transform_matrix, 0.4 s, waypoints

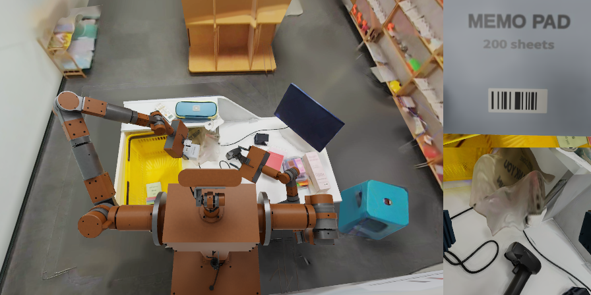R 368 -111 255, 60 65 -47, 80 -45 39, 88. L 389 135 277, -5 -33 -94, -99 17 -1, 74. Camera -176 -23 1370, 47 -1 -88, -1 -100 1
right matrix: -0.046 0.801 0.597 0.368 0.609 -0.451 0.652 -0.111 0.792 0.394 -0.467 0.255; gripper: 0.088
left matrix: -0.161 -0.986 -0.049 0.389 -0.928 0.168 -0.332 0.135 0.336 -0.008 -0.942 0.277; gripper: 0.074

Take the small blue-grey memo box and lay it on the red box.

right matrix: 0.179 0.903 0.390 0.358 0.459 -0.427 0.779 -0.042 0.870 0.040 -0.491 0.293
left matrix: -0.384 -0.913 -0.138 0.395 -0.858 0.408 -0.312 0.055 0.341 -0.001 -0.940 0.260; gripper: 0.034
